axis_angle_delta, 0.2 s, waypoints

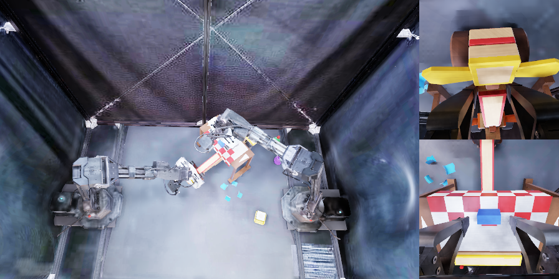R 242 -79 208, -1 0 -100, 78 63 -1, 58. L 157 18 59, 32 -38 -87, 77 64 0, 31. Camera -228 6 1245, 42 -3 -91, 1 -100 3

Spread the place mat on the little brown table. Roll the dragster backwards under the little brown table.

right position: 0.0 0.0 1.5; rotation: 0.46 -0.78 0.42 0.6; gripper: 5.8
left position: -0.1 -0.1 0.0; rotation: 0.37 0.52 -0.77 0.6; gripper: 1.8
